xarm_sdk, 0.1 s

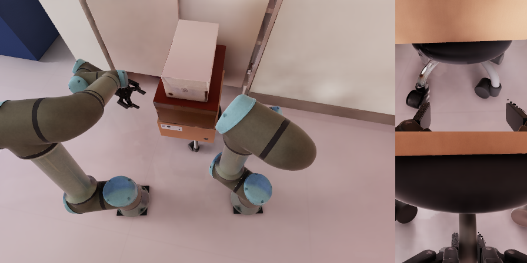R 373 -155 75, 18 78 -60, 97 -23 0, 22. L 462 243 172, -17 -79 -59, -98 21 -1, 88. Camera -189 -9 1041, 48 -3 -88, -2 -100 2
right.set_servo_cartesian([372.8, -154.8, 75.2, -179.7, -53.3, 76.5])
right.set_gripper_position(214)
left.set_servo_cartesian([462.0, 243.3, 171.6, -179.1, -53.8, -103.0])
left.set_gripper_position(850)

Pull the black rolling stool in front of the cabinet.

right.set_servo_cartesian([374.9, -159.2, 75.2, -180.3, -53.2, 76.9])
right.set_gripper_position(0)
left.set_servo_cartesian([465.0, 236.4, 165.4, -179.4, -53.9, -102.9])
